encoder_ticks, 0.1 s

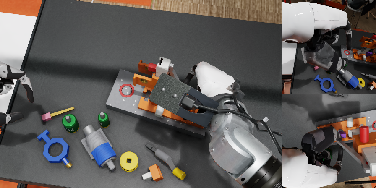R joints -57 -45 53 -3 12 57 7, 395 -73 119, 9 46 -88, 98 -20 0, 18, tips 10 88 181, 0 121 181, -11 82 116, -28 85 117, -46 87 119. L joints -53 86 -80 38 -62 -65 -43, 279 189 220, -14 -74 -65, -89 38 -24, 23, tips 6 -83 183, -4 -124 180, -16 -84 118, -33 -83 117, -51 -87 118. Camera 93 -33 765, 40 6 -91, 14 -99 0
1401,1541,2646,2011,2185,2698,2132,18,10,88,181,0,121,181,-11,82,116,-28,85,117,-46,87,119,1442,3025,1134,2480,1348,1306,1557,23,6,-83,183,-4,-124,180,-16,-84,118,-33,-83,117,-51,-87,118

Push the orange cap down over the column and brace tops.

1389,1485,2623,1961,2201,2715,2160,27,10,88,181,0,121,181,-11,82,116,-28,85,117,-46,87,119,1442,3025,1134,2480,1348,1306,1557,28,6,-84,183,-4,-124,180,-16,-84,118,-33,-83,117,-51,-87,118
